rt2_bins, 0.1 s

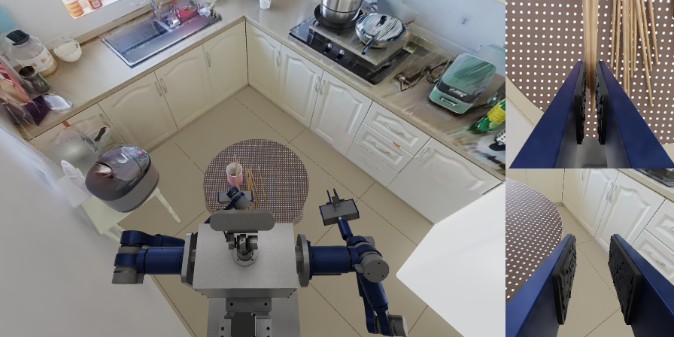R 383 -392 171, 92 2 -39, 13 -96 25, 24. L 371 66 122, 30 1 -95, 4 -100 0, 6. Camera -181 -37 1381, 50 2 -86, 0 -100 -2

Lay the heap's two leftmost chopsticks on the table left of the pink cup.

0 128 128 128 128 128 128 184 129 141 136 128 129 129 255
